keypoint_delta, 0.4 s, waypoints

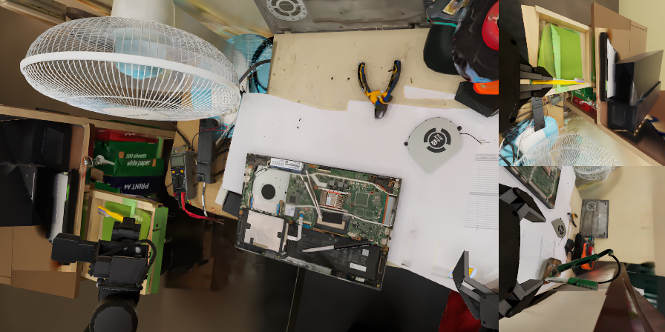R 61 750 -92, 2 29 96, 100 -2 -1, 107. L -680 760 -94, -58 76 29, 29 -14 95, 9. Camera 855, -44 90 4, 90 44 0

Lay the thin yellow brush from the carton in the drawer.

L481512493481497474491495490
